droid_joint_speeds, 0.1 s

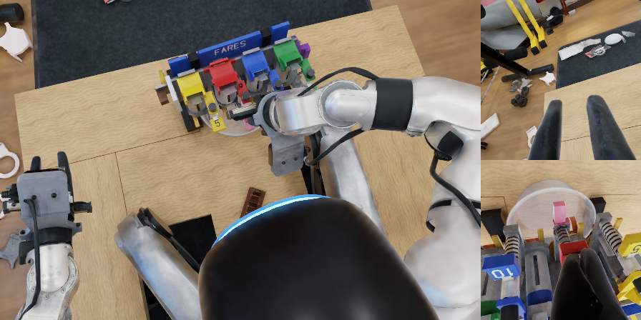R joints -77 -56 63 -11 -41 -17 58, 308 -66 357, 40 19 -89, 3 97 22, 0. L joints 8 87 5 -21 -57 1 16, 329 244 425, 96 -10 -26, -20 -90 -40, 21. Camera 118 34 942, 21 -9 -97, -38 -92 0

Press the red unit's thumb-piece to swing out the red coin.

[0.01, 0.01, 0.01, 0.03, 0.01, -0.01, 0.00, 1.00, 0.00, 0.00, 0.00, 0.00, 0.00, 0.00, 0.00, 0.75]
